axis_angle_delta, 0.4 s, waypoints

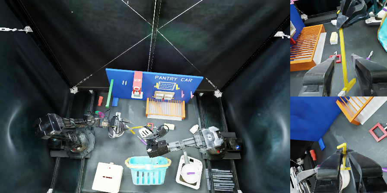R 83 14 183, 83 7 -55, -42 -58 -70, 4. L 88 108 164, -3 -97 -23, -99 6 -13, 25. Camera -231 66 1244, 45 -4 -89, 1 -100 5

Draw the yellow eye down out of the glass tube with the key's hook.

right position: 0.5 0.7 1.0; rotation: -0.74 -0.40 0.55 11.9; gripper: 0.0
left position: 1.2 -1.6 -0.6; rotation: 0.91 0.41 -0.01 8.8; gripper: 2.6
